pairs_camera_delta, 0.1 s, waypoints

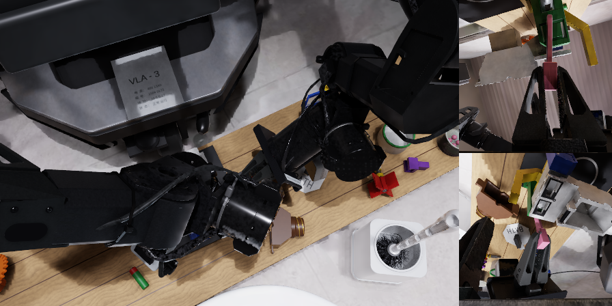R -31 73 622, 8 25 97, -75 -62 22, 100. L 22 46 674, -72 57 39, 32 77 -55, 11. Camera 912, 0 -35 -94

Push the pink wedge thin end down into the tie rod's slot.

R: position x=+0 y=+0 z=+0 rotation rx=+0.4 ry=+0.3 rz=-0.2 grip=+1 | L: position x=+0 y=+1 z=-1 rotation rx=-0.5 ry=+0.0 rz=-0.2 grip=-11
